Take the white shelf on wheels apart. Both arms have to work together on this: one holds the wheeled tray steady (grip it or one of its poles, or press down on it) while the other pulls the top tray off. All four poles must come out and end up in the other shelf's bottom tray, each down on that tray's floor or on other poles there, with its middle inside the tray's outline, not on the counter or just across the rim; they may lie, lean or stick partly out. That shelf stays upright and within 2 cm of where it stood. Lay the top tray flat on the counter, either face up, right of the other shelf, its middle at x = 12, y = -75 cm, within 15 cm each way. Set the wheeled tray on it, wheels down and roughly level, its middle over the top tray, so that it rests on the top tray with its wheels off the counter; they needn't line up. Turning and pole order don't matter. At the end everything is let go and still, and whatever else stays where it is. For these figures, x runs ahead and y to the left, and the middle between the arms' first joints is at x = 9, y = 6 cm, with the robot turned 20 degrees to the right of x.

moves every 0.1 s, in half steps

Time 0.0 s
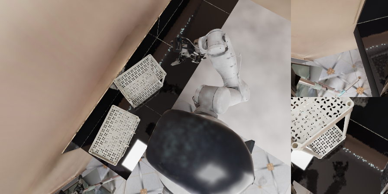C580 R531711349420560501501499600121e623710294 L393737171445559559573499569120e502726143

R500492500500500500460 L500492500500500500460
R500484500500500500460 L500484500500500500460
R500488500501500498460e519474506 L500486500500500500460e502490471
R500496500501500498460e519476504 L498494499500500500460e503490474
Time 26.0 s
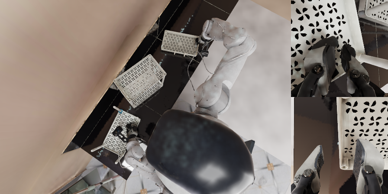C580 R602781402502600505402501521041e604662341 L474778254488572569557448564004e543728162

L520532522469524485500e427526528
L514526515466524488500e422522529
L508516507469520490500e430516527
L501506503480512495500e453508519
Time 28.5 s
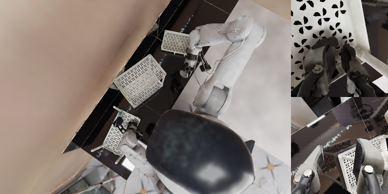C580 R563746327484562423424443469041e597640339 L477783256506587550563458565004e528732168

hold
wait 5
R495504493497502501500e501506503
R479516477493504505500e500520509
R458530453487506511500e498540515
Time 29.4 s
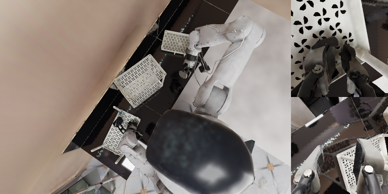C580 R560748325481561423424441472041e597642340 L477783256506587550563458565004e528732168

R435542424478510515500e497564521
R417544403471516518500e499582522
R405542383466520520500e501598519
R396536366460526519500e504614514
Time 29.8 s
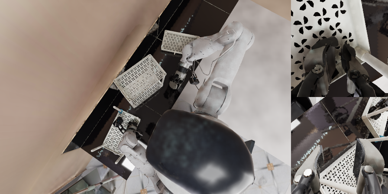C580 R543757306464542417430429494041e597658344 L477783256506587550563458565004e528732168

R387524358455532518500e506626501
R383510356453538515500e511632488
R380494362450544511500e513634473
R386482372446548506500e522636453
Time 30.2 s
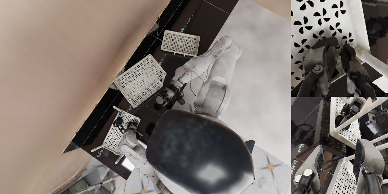C580 R518758279437512423442428537041e599683340 L477783256506587550563458565004e528732168

R394474387444550501500e527632435
R400470409445552496500e528620422
R407468429445552492500e530608409
R415470448445550487500e531594400
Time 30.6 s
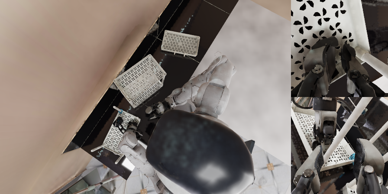C580 R498754263413491451461452579041e604706325 L477783256506587550563458565004e528732168

R426474465449546485500e528578397
R439480477452542484500e526562397
R451486489454538483500e524548401
R462492495460532485500e519536410
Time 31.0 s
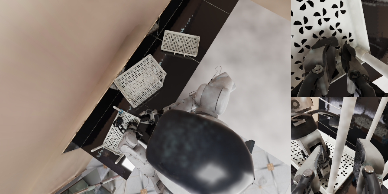C580 R486751259402492481482484597041e609717307 L477783256506587550563458565004e528732168

R471496498467526489500e514526425
R479498500475520491500e509516443
R488498500485512494500e506510464
R495498502494506499500e504504481
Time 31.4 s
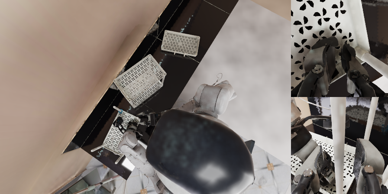C580 R483751259400496492492499600041e611721298 L477783256506587550563458565004e528732168

hold
hold
hold
hold
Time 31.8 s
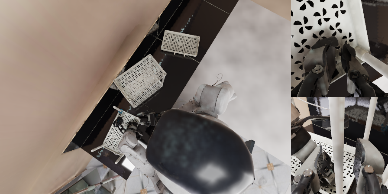C580 R482751259400496493493499600041e611721297 L477783256506587550563458565004e528732168

hold
hold
hold
hold
R500500500500500500484 L500512500
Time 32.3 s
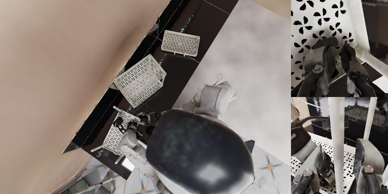C580 R482751259400496493493500600041e611721296 L477783256506587550563458565004e528732168

R501500498500500500484 L498524499
R501500498500500500490 L498518499
R501500498500500500472 L503514490498500499500
R500498500500500500473 L508522482495500497500e487502479
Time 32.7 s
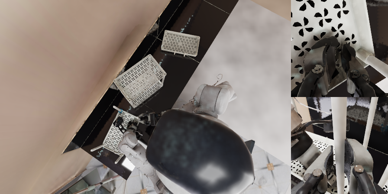C580 R482751259400496493493500600014e611721296 L477785256506586550564458565004e528732168

R498498499500500500486 L509524480493500496500e483502477
R499498497500500500490 L511528476491500495500
R498498499500500500490 L516534472490500494500
R498486499499500502490 L516534472490500494500
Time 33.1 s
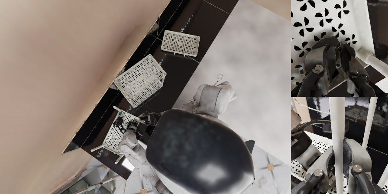C580 R482751259400496494494499600010e611721296 L477785256506586550563458565003e525732166

R496474500500500504490 L515532474490500494500
R496464500498500508490 L515532474490500494500e487500479
R496454500499500511490 L514532476491500495500e483500477
R493448501500500512490 L511532476490500497500
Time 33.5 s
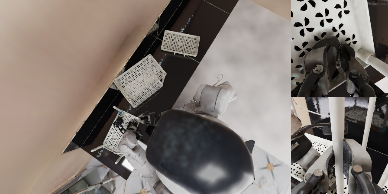C580 R482747259400494494494500600010e612721296 L477785256507586550563457565002e523732164

R491448500500500512490 L514532476490500497500
R496476503 L515532477491500495500
R499484502501500503490 L508524482493500496505
R499482502500498504490 L504514489496500500500e484500484
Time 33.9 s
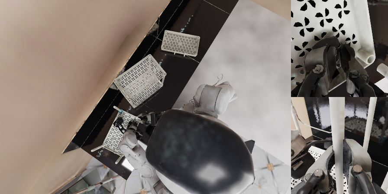C580 R481740259401489495495501600010e612721296 L477785256507586550563457565002e523732163

R499484502 L502512492e482500483
R499490502 L499510493497500501500
R501494503 L498506495
R502496501502500501490 L497504496500500500500
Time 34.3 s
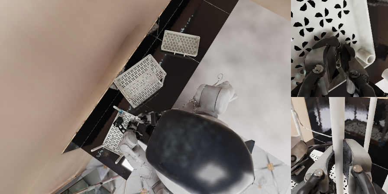C580 R481738259401488495494501600010e612720296 L477785256506586550564458565003e521732162

R502498501 L497502498
R500498500 L496500500e484500488
R500498500 L497498501501498503500e483498486
R500496500 L496496503
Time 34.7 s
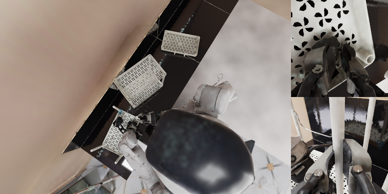C580 R481738259401487495495501600010e612720296 L476785256505586550564458565004e519732160

R500496500 L498494503
R500496500 L497492505502500501500
R502498501502498501490 L496490507
R502496501 L495492509503500502500
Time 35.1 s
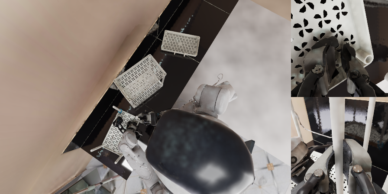C580 R481737259401487495495501600010e612720297 L476784257505586551564458564004e518732160

L495490509e486498492
R502498501 L497490510e483498490
R502498501 L494492506503500502500
L498494503
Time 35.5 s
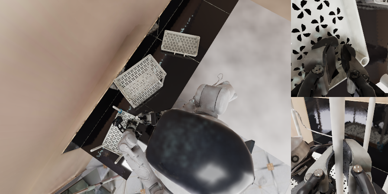C580 R481736259401486495495501600010e612720297 L475783258505585552564457564004e516732159

hold
hold
hold
hold
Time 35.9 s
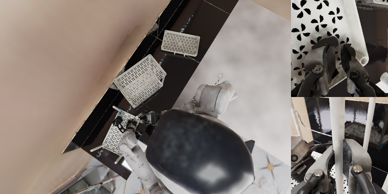C580 R481736259401487494494500600010e612720298 L475783258504585553564457563004e516732159

hold
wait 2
R504506505507500499491e503496506
R516520520525494493490e511478529
R532536541547488485491e522452563
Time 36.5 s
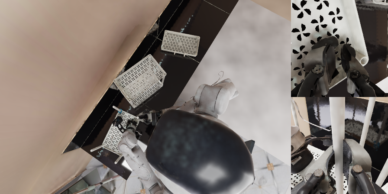C580 R483739262401491490491487599010e613716302 L475783258504585553564457563004e516732159

R542542556567482483491e521430590
R546538560579476482491e513412604
R542526560584472485490e500400606
R532510553581470491491e485400600
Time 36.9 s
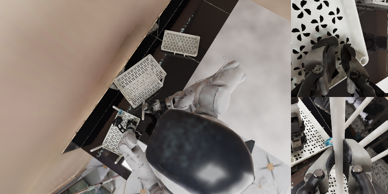C580 R492746275404513474471438573010e615700321 L475783258504585553564457563004e516732159

R522498538572472495490e474408584
R512492523556476499491e472428562
R507492508532484500491e479456537
R503496502512494500491e489482515
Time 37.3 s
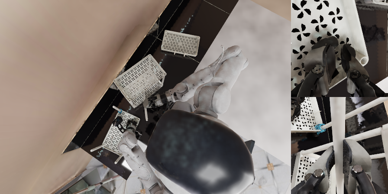C580 R494745279409524467462419544010e610687333 L475783258504585553564457563004e516732159

hold
hold
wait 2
R496514511502504497491e499506497
R488552546508516486490e499520493
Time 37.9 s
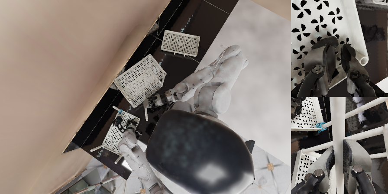C580 R494748281409528470461419543010e610688333 L475783258504585553564457563004e516732159

R481596588515528477490e496538486
R479624615519538470490e490554481
R482632623521542463490e480562482
R486624614521538463490e470564483
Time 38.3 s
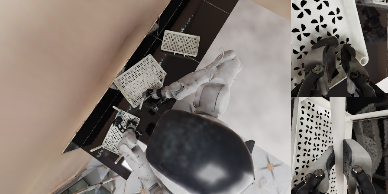C580 R492771302414550495453423543010e608695331 L475783258504585553564457563004e516732159

R488604594519532470490e464560487
R490578570515524477490e465550489
R490544538508514486490e474532492
R490514513502506497490e489516496
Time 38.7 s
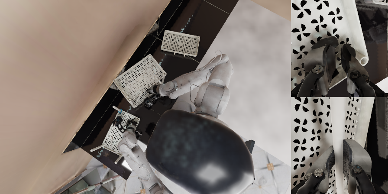C580 R492787318425564517446427542010e602704329 L475783258504585553564457563004e516732159

R492502498
R496502495
R496500495
R495500493
R495500493
R496500495
R496500495
R496500495
R496500495
R496500495
R496500495
R495500497
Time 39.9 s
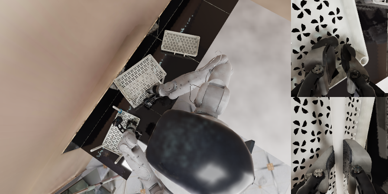C580 R491788318425564517447427543010e602705329 L475783258504585553564457563004e516732159

hold
hold
hold
hold
R501500498500500500517
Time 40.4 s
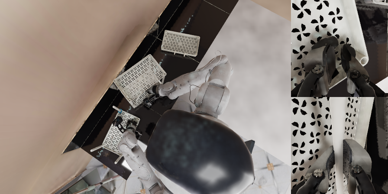C580 R491788318425564517447427543011e601705329 L475783258504585553564457563004e516732159

R501498498500500500517
R511492497500500500529
R519484495500500500518
R523486499501500498510
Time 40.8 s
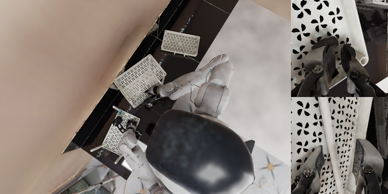C580 R493786316425564516447427543040e602703329 L475783258504585553564457563004e516732159

R514492503
R508498507
R505500507
R503500506
R503500506
R504500505
R504500505
R503500506
R503500506
R504500505
R504500505
R503500506
R503500506
R504500505 L477498503498496503500e495500509
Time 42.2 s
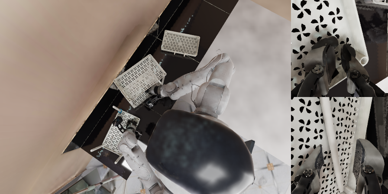C580 R494785316425564516447427544041e603702330 L475783258504585553564458564004e516732159

R504500505 L439490507498486508500e486502524
R503500506 L428486510500484509500e484502528
R503500506 L459490507500492504500e490500517
R503500506 L491498504
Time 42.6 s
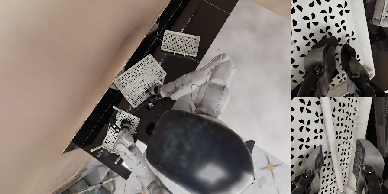C580 R494785316425564516447427544041e603702330 L465781259496585552561461568004e514732163

R503500506
R503500506
R503500504
hold
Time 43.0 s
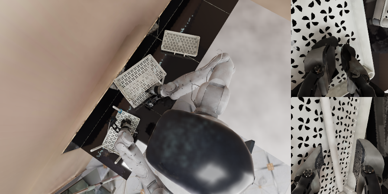C580 R494785316425564517447427543041e603702330 L465781259496585552561461569004e513732163

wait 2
L477506503497496505500e492500509
L436514512493490517500e476500526
L425510515492488518500e472498533
L460502510497494510500e485498519
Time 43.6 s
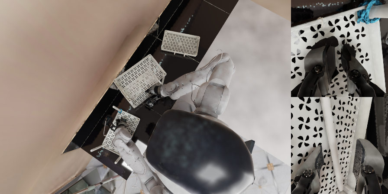C580 R494785317425564517447427543041e603702330 L455783261485587548560470574004e510732167

L490500506
hold
hold
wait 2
R492486470494496503500e496498503
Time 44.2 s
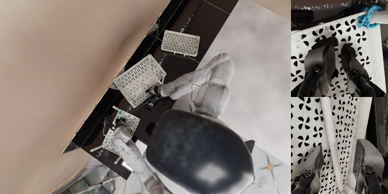C580 R494785316425564516447427543041e602702331 L454783261485587548560470574004e510732168

R475448394476490510500e488498509
R465402313456482517500e478498515
R476370278445478517500e471496518
R500372305449478513500e474494518
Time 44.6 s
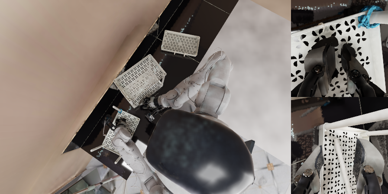C580 R490766280419558488447438559041e599701333 L454783261485587548560470574004e510732168

R508406371466484508500e483494514
R504458447485492503500e493498505
R500488488
hold
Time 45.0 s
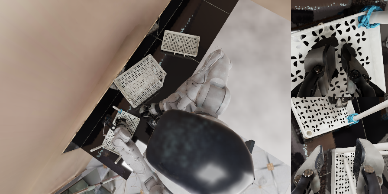C580 R491757269419554478446444562041e597701334 L454783261485587548560470574004e510732168

hold
hold
R456456484488506514500e487524490
R374350459459516544500e449570472
R324250438434520568500e410600456
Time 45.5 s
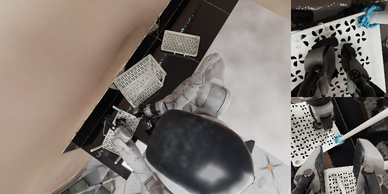C580 R480747266412542478456446572041e594706332 L454783261485587548560470574004e510732168

R390324459458510545500e434566470
R443382475474504529500e450538479
R471440486485502514500e472520489
R485466489493500508500
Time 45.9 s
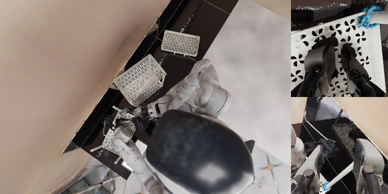C580 R463718260404512476473456586041e583715328 L454783261485587548560470574004e510732168

R497494494
R498496495
R498494495
R498494495
R498496495
R497496496
R497496496
R497496496
R497494496
R498494495
R497496496
R497496496
R494496503498502499500e492504498
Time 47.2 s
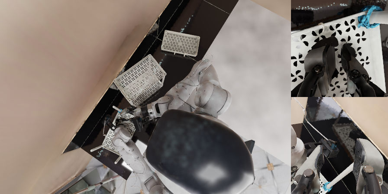C580 R463718260404513476473456586041e583716328 L454783261485587548560470574004e510732168

R480500519494510494500e478504502
R466504540487522486500e460504505
R457510552482528479500e442500509
R456512553479528472500e430494514
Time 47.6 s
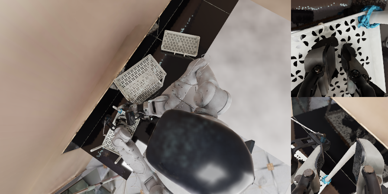C580 R457721269404525491483469594041e574715329 L454783261485587548560470574004e510732168

R462516547477528467500e422486516
R472516537474528465500e418480516
R485514519475524463500e419474514
R497512505477518464500e424470512
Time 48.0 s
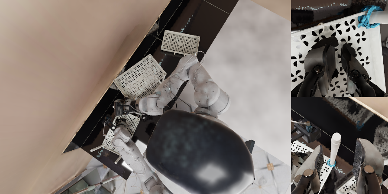C580 R454727276413549502495488599041e561712332 L454783261485587548560470574004e510732168

R504506493479514468500e436468512
R508502491485510473500e449472508
R503496490492504486500e469482503
R499494493e487494502
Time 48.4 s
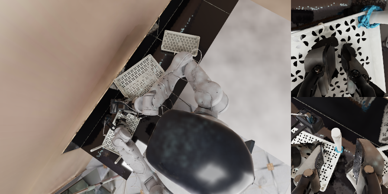C580 R456728276424565502502500600041e551706334 L454783261485587548560470574004e510732168

R498498495
R499498493
R498498495
R498498495
R498498495
R498498495
R498498495
R498498495
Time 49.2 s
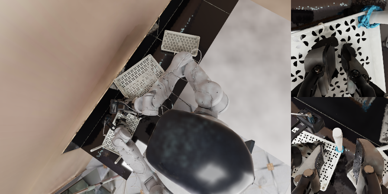C580 R456728275424565502502500600041e551706334 L454783261485587548560470574004e510732168

hold
hold
hold
hold
R491508500500500500485 L500504500
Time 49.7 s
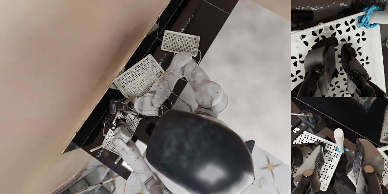C580 R455728275424565502502500600039e550707334 L454783261485586548560470574004e510732168

R481516501500500500485 L500508500
R479522500500500500490 L500510500
R479522500e505534475 L500510500
R480522498e507538472 L500510500
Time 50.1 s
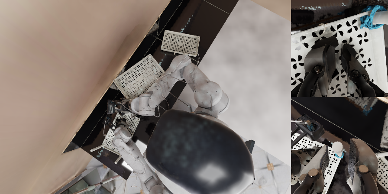C580 R451731275424565502502499600026e550710331 L454785262485586548560470574004e510732168

R485522498 L500510500
R491512500498500499473 L505516491495500497500
R497502501500500500473 L511526481491500495500
R500500500500500500486e508518486 L514526480492500493500
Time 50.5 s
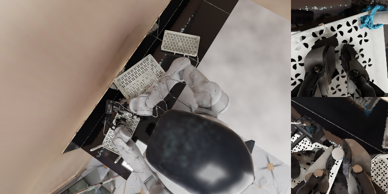C580 R449734276424565502502500600010e550713328 L454785262485586548560470574004e510732168

R499498497500500500490e510522483 L515532477492500493500
R499498497497500501491 L518538471491500492500
R497486498498498503491 L518538471490500494500
R494476499499498506490 L517536473490500494500
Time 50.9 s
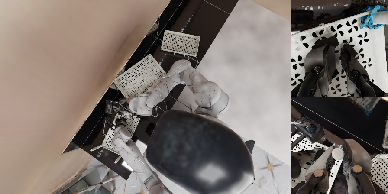C580 R449734275425566501502500600010e551715326 L454785262485586548560469574004e510732168

R489466499500500509490 L517536473490500494500
R487456499501500510491e494508490 L517536473491500492500
R484448500500500512491e492508489 L517536473491500492500
R482446499498500515490 L517536473490500494500
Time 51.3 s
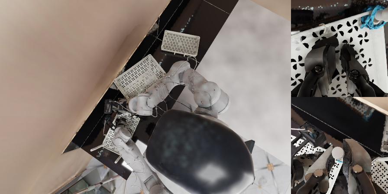C580 R448729275423563502502500600010e550716325 L454785262485586548560469574003e510732168

R491470500500500509490 L519536474490500494500
R496480500 L514528480493500496500
R494476499500500504490 L508518486495500497500
R494478499e498506492 L506514490497500498500
